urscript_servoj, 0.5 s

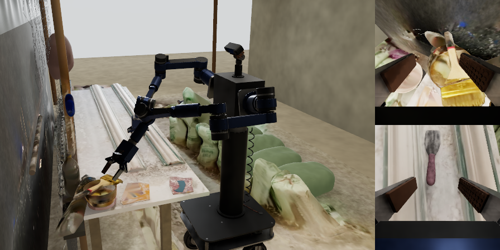R joints -2 72 -65 -96 -101 -25, 506 -324 70, -4 -50 -86, -100 8 0, 72. L joints -1 64 -53 124 -64 95, 773 330 153, 68 31 -67, 46 -88 6, 74. Torso joints 51. Base. Camera 883 1698 885, -32 -88 -34, -94 34 0
servoj([-0.0383, 1.2596, -1.1286, -1.6712, -1.7608, -0.4322]) # right
rq_move(10) # right
servoj([-0.0145, 1.1135, -0.9170, 2.1706, -1.1122, 1.6567]) # left
rq_move(5) # left
set_torso([0.051])
set_base([0.000, 0.000, 0.0000])

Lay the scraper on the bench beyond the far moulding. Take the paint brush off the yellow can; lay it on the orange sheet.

rq_move(0) # right
rq_move(2) # left
set_base([0.000, -0.025, 0.0000])
